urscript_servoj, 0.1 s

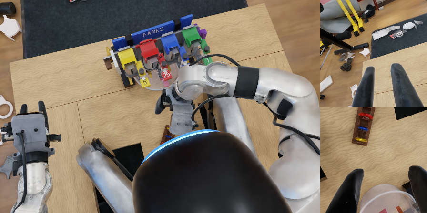R joints -65 -45 57 -1 -18 -13 67, 236 -40 303, -6 32 -95, 44 86 26, 52. L joints 8 87 5 -21 -57 1 16, 329 244 425, 96 -10 -26, -20 -90 -39, 20. Camera 118 34 942, 21 -9 -97, -38 -92 0
servoj([-1.1431, -0.7843, 0.9938, -0.0163, -0.3085, -0.2236, 1.1658]) # right
rq_move(99) # right
servoj([0.1312, 1.5187, 0.0810, -0.3648, -0.9896, 0.0191, 0.2819]) # left
rq_move(194) # left

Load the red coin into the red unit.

servoj([-1.1082, -0.6886, 1.0327, 0.0547, -0.2815, -0.1486, 1.1770]) # right
rq_move(98) # right
rq_move(192) # left
